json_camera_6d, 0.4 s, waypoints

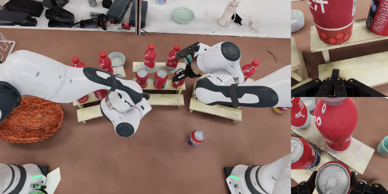R 178 -113 879, -28 7 96, 83 -48 27, 66. L -37 9 959, 11 -33 94, 98 21 -4, 0. Camera 938, 5 -44 -90
{"right": {"position": [0.178, -0.113, 0.879], "rotation": [-0.480, -0.873, -0.080, 0.832, -0.482, 0.274], "gripper": 0.066}, "left": {"position": [-0.037, 0.009, 0.959], "rotation": [0.180, -0.922, -0.343, 0.977, 0.207, -0.044], "gripper": 0.000}}

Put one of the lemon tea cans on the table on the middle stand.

{"right": {"position": [0.178, -0.110, 0.884], "rotation": [-0.473, -0.877, -0.081, 0.836, -0.476, 0.273], "gripper": 0.027}, "left": {"position": [-0.040, 0.015, 0.965], "rotation": [0.182, -0.927, -0.330, 0.978, 0.206, -0.041], "gripper": 0.000}}
